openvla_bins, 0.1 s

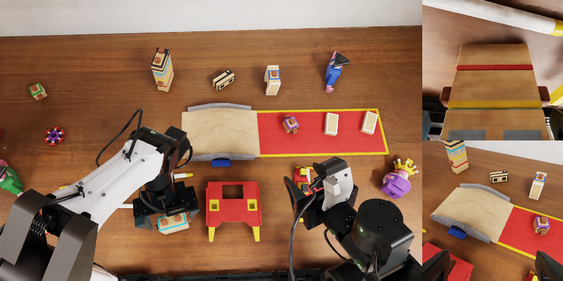R 181 69 593, -38 -60 70, 91 -39 16, 66. L -94 187 699, 10 75 66, 97 -23 11, 92. Camera 793, 0 -36 -93

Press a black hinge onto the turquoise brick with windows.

128 128 128 128 128 128 181 127 125 124 127 128 128 255
